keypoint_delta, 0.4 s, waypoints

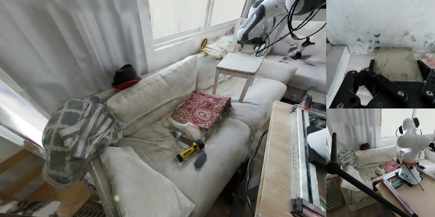R 675 340 1020, 39 83 40, -74 2 67, 85. Camera 825, -5 69 72, 100 7 0

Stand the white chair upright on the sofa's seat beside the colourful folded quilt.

R493617499472497536531493481
